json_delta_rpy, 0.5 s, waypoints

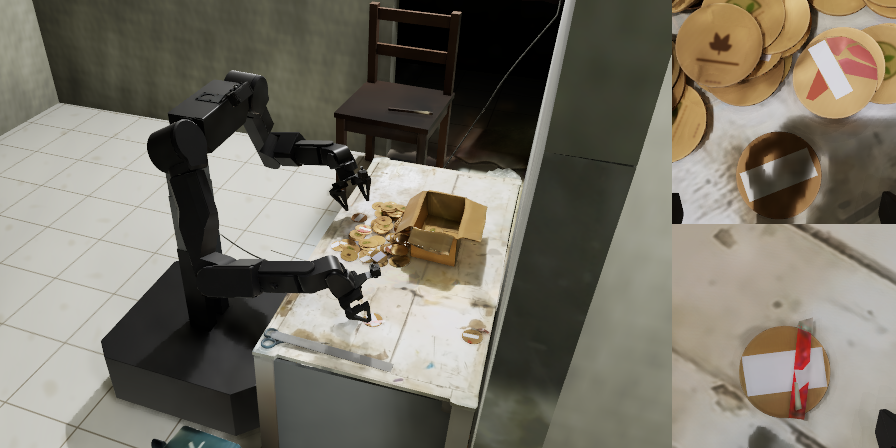R 539 -228 50, 44 29 -85, 53 -85 -1, 92. L 362 260 58, 46 -27 -85, -51 -86 -1, 91. Camera 899 -1472 1210, -27 78 -56, 94 33 0

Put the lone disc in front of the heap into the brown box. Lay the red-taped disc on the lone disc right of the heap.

{"right": {"position": {"x": 23.4, "y": 9.7, "z": -38.7}, "rotation": {"roll": -1.5, "pitch": 1.4, "yaw": 0.5}}, "left": {"position": {"x": 9.2, "y": -7.2, "z": -41.7}, "rotation": {"roll": 0.6, "pitch": 1.7, "yaw": -1.0}}}
